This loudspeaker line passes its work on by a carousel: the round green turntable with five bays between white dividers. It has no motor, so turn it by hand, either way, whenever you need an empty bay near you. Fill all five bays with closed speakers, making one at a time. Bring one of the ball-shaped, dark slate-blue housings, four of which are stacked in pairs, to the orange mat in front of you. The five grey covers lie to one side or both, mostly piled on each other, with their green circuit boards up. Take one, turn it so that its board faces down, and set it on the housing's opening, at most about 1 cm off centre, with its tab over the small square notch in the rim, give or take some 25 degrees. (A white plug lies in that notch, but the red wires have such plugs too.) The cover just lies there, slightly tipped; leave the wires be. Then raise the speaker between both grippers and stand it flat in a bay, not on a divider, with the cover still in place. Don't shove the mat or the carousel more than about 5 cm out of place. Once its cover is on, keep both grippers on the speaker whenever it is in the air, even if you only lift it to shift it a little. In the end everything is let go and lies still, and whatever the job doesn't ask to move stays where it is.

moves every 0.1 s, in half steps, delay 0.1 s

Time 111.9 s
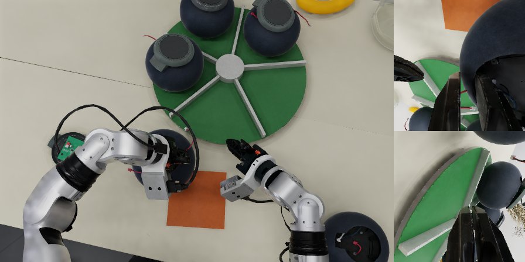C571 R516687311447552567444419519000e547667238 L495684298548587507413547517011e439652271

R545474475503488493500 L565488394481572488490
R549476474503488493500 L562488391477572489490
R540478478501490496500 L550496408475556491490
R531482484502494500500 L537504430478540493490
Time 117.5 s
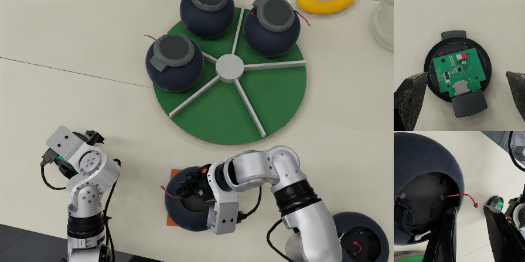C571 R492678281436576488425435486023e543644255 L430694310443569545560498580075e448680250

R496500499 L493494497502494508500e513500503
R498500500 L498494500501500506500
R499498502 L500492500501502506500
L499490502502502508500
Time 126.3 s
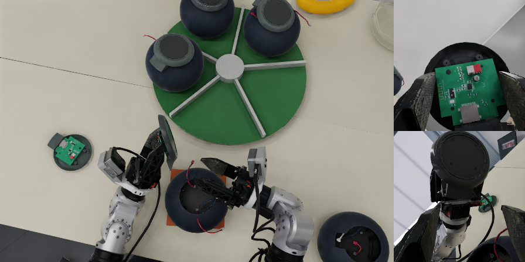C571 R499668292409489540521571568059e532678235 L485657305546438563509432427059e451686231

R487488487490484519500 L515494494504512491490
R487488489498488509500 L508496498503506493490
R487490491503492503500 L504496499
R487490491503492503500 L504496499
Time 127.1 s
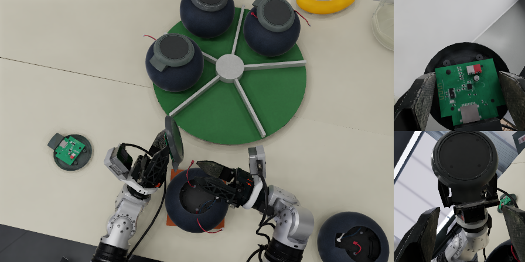C571 R498667291408481535507578562059e532677236 L487656304547433558500435424059e452686234

R497496497
hold
hold
hold
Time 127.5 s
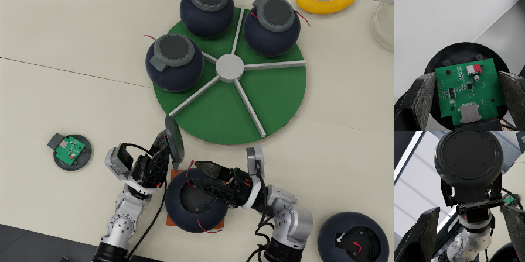C571 R497666290408480534506577563059e532677236 L487655304547433558499435424059e452686234

hold
R487500505
R474498510498502499500
R466494512
R469494509
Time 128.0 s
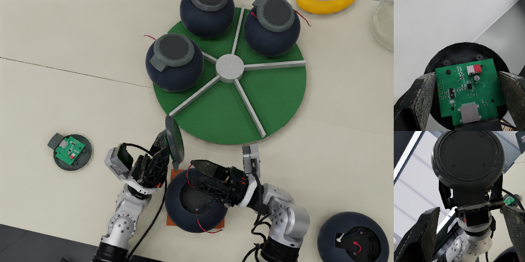C571 R494666291408480534507577563059e530677237 L487655304547433558499435424059e452686234

R478496509500502500500
R487498507
R487498507
R487498507
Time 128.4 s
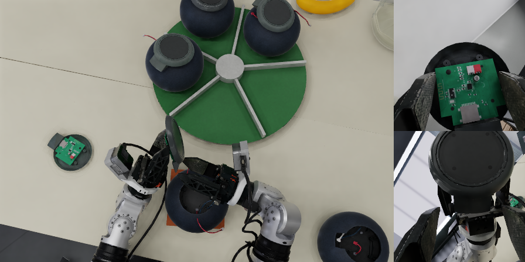C571 R491665292408480534507578563059e527677238 L487655304547433558499435424059e452686234

R483498506
R483498506500502500500
R485498506
R491500506
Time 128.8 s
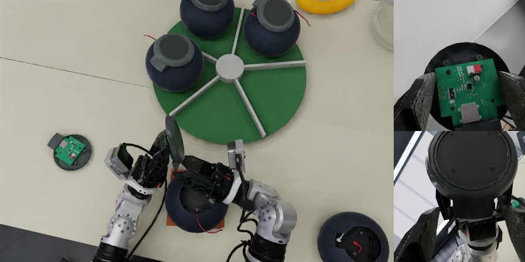C571 R488664293408480534507578563059e526677238 L487655304547433558499435424059e452686234

R495500505
R497502503500502500461
R499504502500502500460
R499502502500502500474
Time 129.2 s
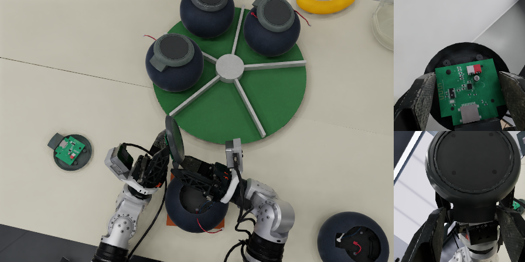C571 R488664293408480535507577563042e525677239 L487655304547433557499435424059e452686234

R498500500500500500483
R498500500500500500483
R498500500500500500483
R498500500
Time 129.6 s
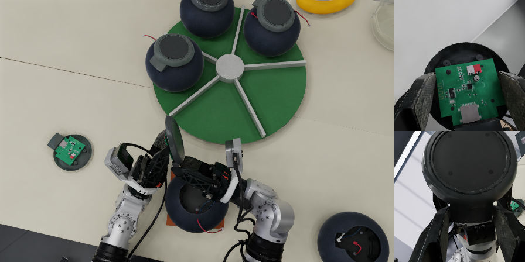C571 R488664294409480535508577563038e525677238 L487655304547432557499435424059e452686234

R500500500
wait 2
L500500500498500500518
L500500500500500500518
L500500498500500500513
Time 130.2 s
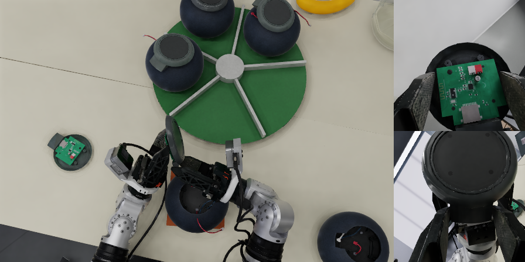C571 R488664294409480536508577563038e525677238 L487655304547433558499434425068e452686234

hold
hold
hold
hold
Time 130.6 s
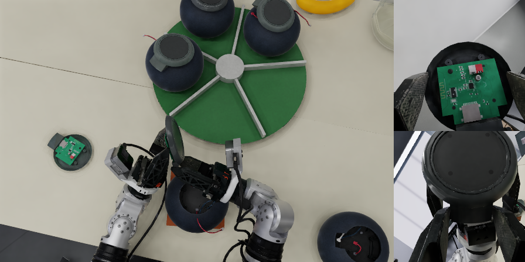C571 R488664294409480536508577563037e525677239 L487655304547433558499434425075e452686233

R513498501 L486518483
R524494505 L474538467
R530500503506506484490 L472546470503488522500
R529508499511510469490 L477540481508474543500
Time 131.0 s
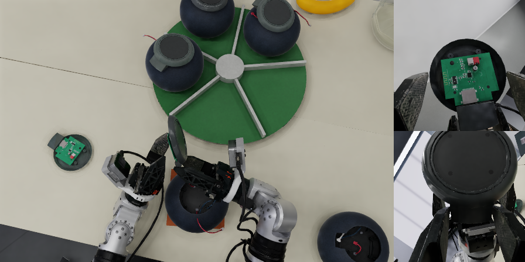C571 R489664294408482536509577563037e526677239 L485660300547434559500434425075e450686230

R527514494517512451490 L483536490513464565494
R527522492519510440490 L484538494515460572494
R524526490520506436490 L485538495520462577492
R524526490520502436490 L485540495521464581495
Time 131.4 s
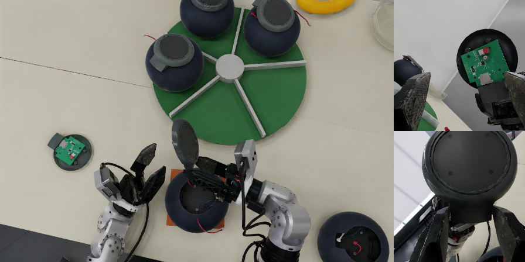C571 R495666293408503540533564569037e532676238 L482667298556449565537445425069e446686224

R524526490518496438490 L486540493524468583493
R526524490518492438490 L484540494526472584495
R526524490516486439490 L486540493528476584493
R526522488517482441490 L484542494528480584495
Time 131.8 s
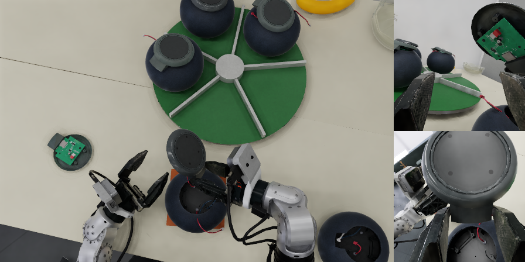C571 R499670290414533538549540577037e541672239 L480674296565469570568481429061e441684220

R528522489515478443490 L484542494530484583493
R528522489514474445490e553438506 L482542494531488585495
R530522489512470448490e549434507 L484544494532492585494
R529522485509464453490 L484546494532496585500
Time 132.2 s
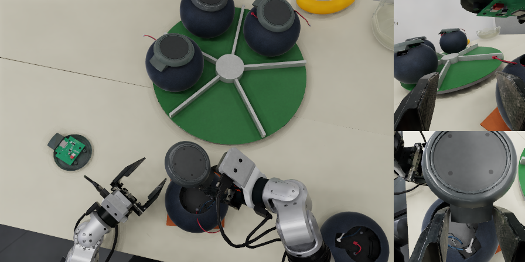C571 R503674288425560530546514588037e550662241 L478681295570491571570529435053e435682219

R529522483507460459490 L486546493532502585493
R534520488507456461490 L486546491532506585495
R537520491506456466490 L487546491532510581494
R537518493507454470490 L487546491531512577500
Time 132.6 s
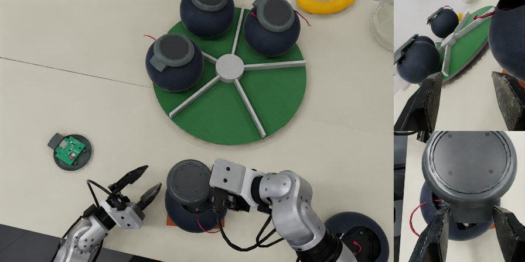C571 R507677283437576512521503598037e555652242 L477689293571512569543570443046e430680219

R533512498505466478490 L488536495522510558500
R528506504505478486490 L489526496516508541500e494496501
R519498510505492495490e506478499 L490514500507502521500e500500498
R515494513505500497490e508480498 L490506502505500511500
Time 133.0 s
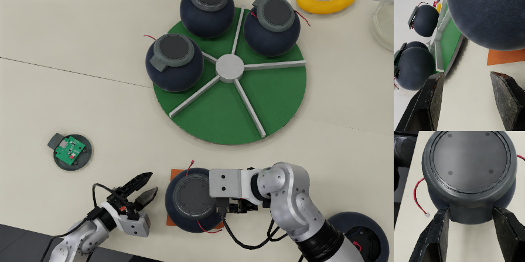C571 R510681280445584498499501600037e556649243 L477695291570526566514586451043e427678219

R509490512504504501490 L489502505
R505490513505506503490 L489500505
R506488515507506503490 L489500505
R508488515507506503490 L489500505
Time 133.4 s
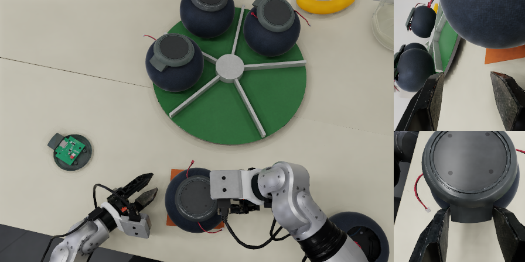C571 R511681280446584497497501600037e556647243 L477695291570528566511587452043e427679219

R505488513505506503490 L493500504
R504492509 L494502501
R501496506 L496502501
hold
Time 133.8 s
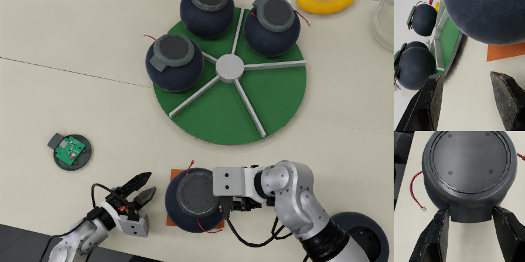C571 R512680282446584500499499600037e557646242 L476695292569528567511587452043e427678219

hold
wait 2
R498510500501498498490
R496520501501496496490
R496530499501494494490
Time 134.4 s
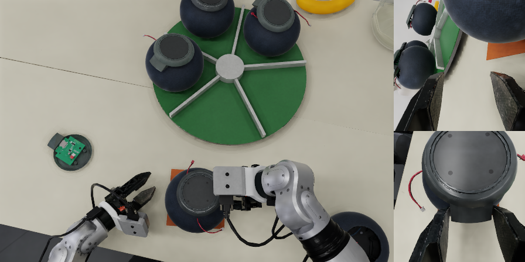C571 R512680282445584501500499600037e556647242 L476695292569528567511587452043e427678219

R496538499501494494490
R500528500501496494490
R500516500e500494502
R502508500500500498519e502492500
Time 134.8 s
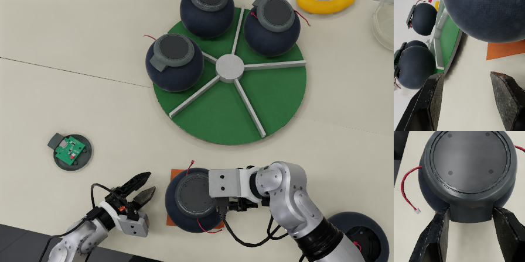C571 R511684282447585500497498600037e556648243 L476695292569528567511587452043e427678219

R499504496498500500519
R499504496498500500514
R501504498
R501504498
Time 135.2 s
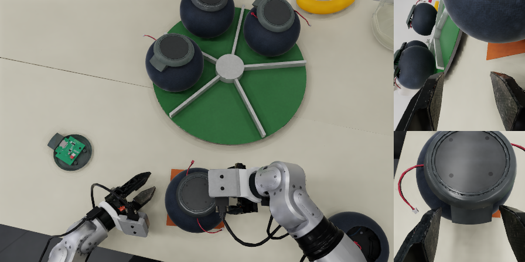C571 R511685282448585500497498600055e556647243 L476695292569528567511587452043e427678219

hold
hold
R514476499
R529450499
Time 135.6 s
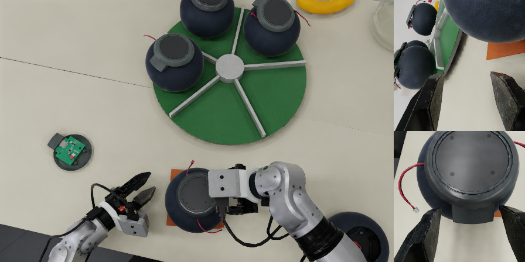C571 R511685282448586500497498600055e556647243 L476695292569528567511587452043e427678219

R535436502509500502500
R531440503514498505500 L502500500
R519488504543500506500 L503504497503500505500
R507530503568498509500e539520415 L505506495507500511500
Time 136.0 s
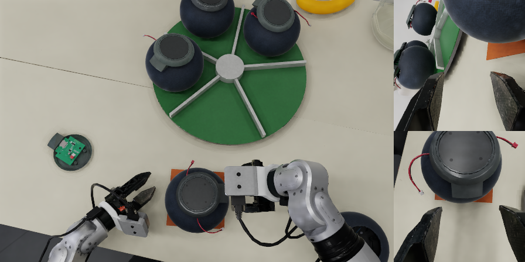C571 R518677283448585506499492600055e560643238 L476695292569528567511587452043e427678219

R497554503588500506500e537528397 L509506494510498514500
R490546509595500502500 L511506493510498514500
R488544509596508496491 L511506493510498516500
R494542508596514489491 L511508493510500516500
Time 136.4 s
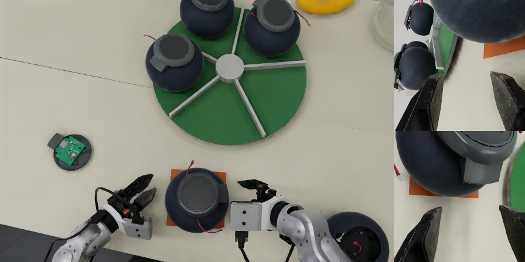C571 R520689282448573544504451587053e565648222 L477697291566530569504590457043e428679218

R496540501590524483489 L511506493510500516500
R497540495585532478494 L511508493510500516500
R496526493565532480500 L509506494507498513500
R500514490549528482500 L509504494506500509500
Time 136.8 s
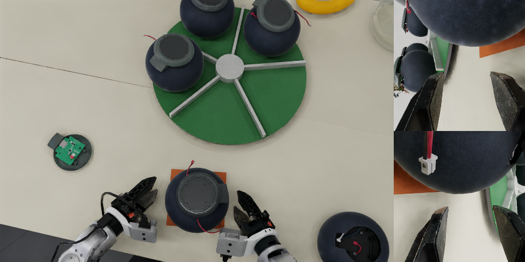C571 R520697282464546582510415552041e563658212 L478698290563533571495592462043e429679217

R504506493526516488500 L507500496503500505500
R500504492513506493500 L505500497
R496500493 L503498497
R492502492 L503500497
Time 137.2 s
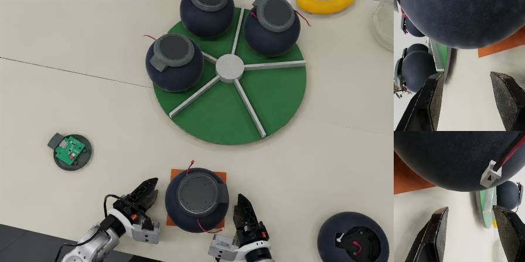C571 R521698282476533591508407536041e559664210 L478699290561534572492593464043e430679216

R492502492 L503500497
R492502492
R492502494
R493500497
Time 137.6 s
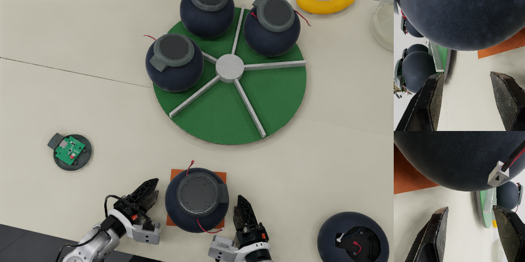C571 R521699281476533591507407536041e559665209 L479699289561534572492593463043e430679216

R496498499
hold
hold
hold
